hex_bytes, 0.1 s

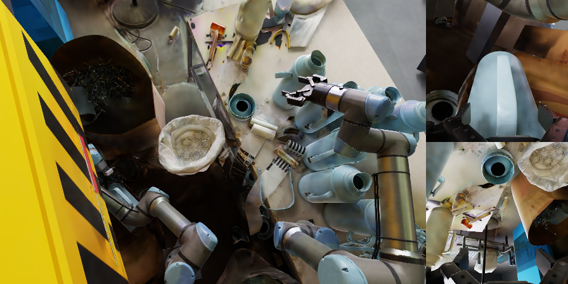R 357 767 422, -49 67 56, -76 0 -65, 87. L -448 1481 62, 45 50 -74, -57 -47 -67, 88. Camera 1782, 8 96 25, 100 -9 0

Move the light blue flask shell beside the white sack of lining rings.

800800800800800800006800800800800800800000
